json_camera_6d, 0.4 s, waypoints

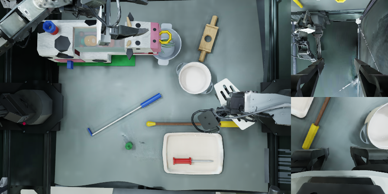R 268 19 731, 8 3 100, -51 -86 7, 40. L -4 -193 526, 96 3 28, 2 -100 3, 61. Camera 859, -5 -3 -100
{"right": {"position": [0.268, 0.019, 0.731], "rotation": [-0.858, 0.511, 0.054, -0.507, -0.859, 0.071], "gripper": 0.040}, "left": {"position": [-0.004, -0.193, 0.526], "rotation": [-0.279, 0.023, 0.960, 0.024, -0.999, 0.031], "gripper": 0.061}}

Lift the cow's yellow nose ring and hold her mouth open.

{"right": {"position": [0.268, 0.019, 0.731], "rotation": [-0.857, 0.512, 0.055, -0.508, -0.859, 0.070], "gripper": 0.041}, "left": {"position": [0.019, -0.194, 0.595], "rotation": [-0.679, 0.012, 0.734, 0.025, -0.999, 0.039], "gripper": 0.062}}
